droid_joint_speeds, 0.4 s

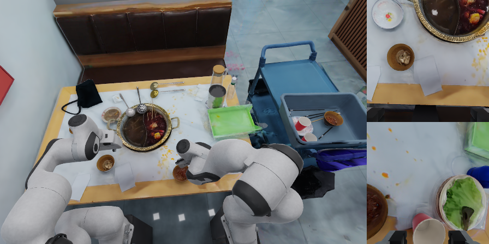R joints -1 -8 38 -161 -25 148 90, 301 -143 189, 13 -29 -95, 23 -92 31, 38. L joints 0 -38 0 -159 -1 121 44, 327 329 356, 0 -2 -100, 2 -100 2, 78. Camera -124 -48 1258, 54 -3 -84, -8 -100 -2

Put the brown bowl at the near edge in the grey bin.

[0.57, 0.75, -0.10, 0.57, -0.41, -0.32, 0.89, 0.51, 0.00, 0.00, 0.00, 0.00, 0.00, 0.00, 0.00, 0.00]
